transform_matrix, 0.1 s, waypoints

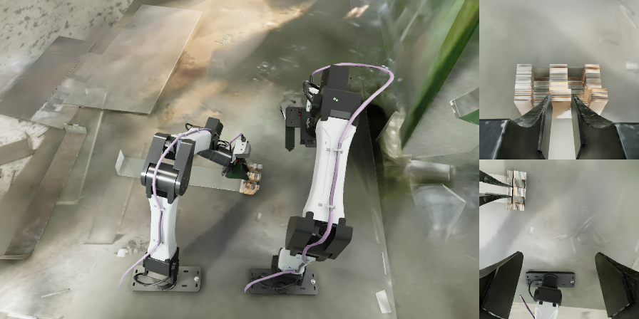R 279 -211 302, 46 2 -89, 0 -100 -2, 87. L 340 -63 55, -18 -90 -41, -98 18 3, 22. Camera -192 -24 925, 56 -1 -83, 2 -100 2
right matrix: 0.888 0.000 0.460 0.279 -0.009 -1.000 0.016 -0.211 0.460 -0.019 -0.888 0.302; gripper: 0.087
left matrix: -0.043 -0.983 -0.176 0.340 -0.409 0.178 -0.895 -0.063 0.912 0.033 -0.410 0.055; gripper: 0.022

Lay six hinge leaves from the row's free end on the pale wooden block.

left matrix: -0.075 -0.984 -0.159 0.342 -0.384 0.176 -0.907 -0.065 0.920 -0.007 -0.391 0.068; gripper: 0.000
